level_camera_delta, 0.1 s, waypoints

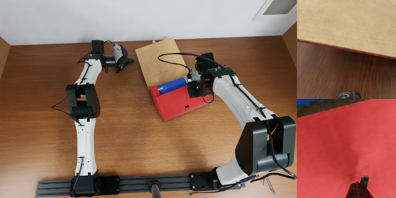R 208 705 315, -3 97 22, 99 -1 16, 0. L -94 760 519, 91 34 24, 26 1 -97, 0. Camera 797, -1 93 37, 100 1 0

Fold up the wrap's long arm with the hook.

R500500500498500500500 L502508498498501500500
